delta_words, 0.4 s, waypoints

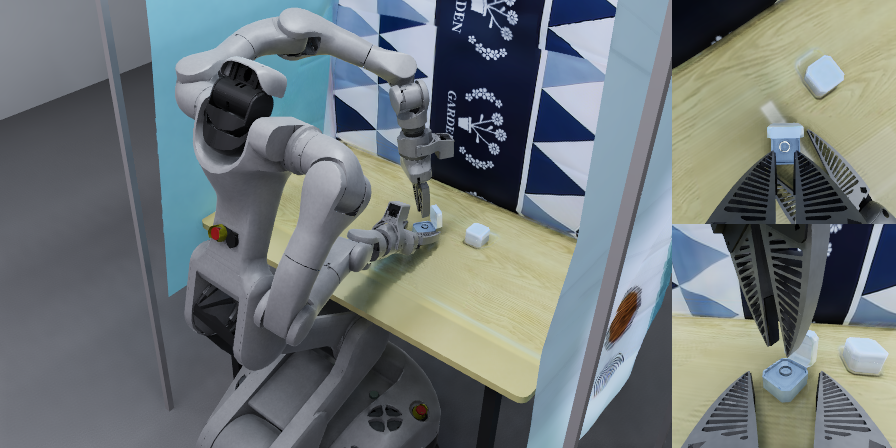R 225 1217 1751, 51 38 77, 83 -1 -55, 85. L 229 1161 1765, 15 99 4, 26 0 -97, 23. Base. Camera 1239, 0 56 83, 100 0 0

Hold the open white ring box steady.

R right 5 down 1 away 7 close 1 L down 9 away 1 tipleft 1 close 1 B500500500
